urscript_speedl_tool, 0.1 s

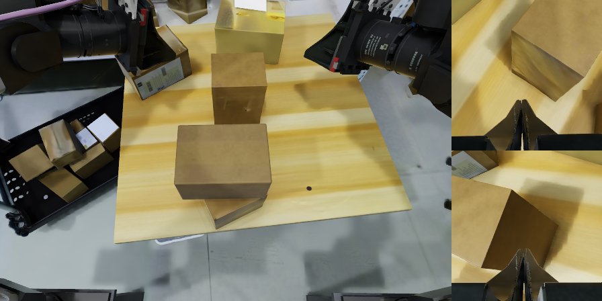R 148 343 358, -55 38 74, 82 43 38, 0. L -97 341 354, 74 42 52, 60 -6 -80, 0. Camera 548, 0 90 44, 100 0 0

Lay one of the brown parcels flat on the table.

speedl(in_tool([-0.016, -0.006, 0.033, 0.11, 0.09, -0.02]), a=5) # right
rq_move(255) # right
speedl(in_tool([-0.009, 0.008, 0.040, -0.10, 0.11, 0.13]), a=5) # left
rq_move(255) # left
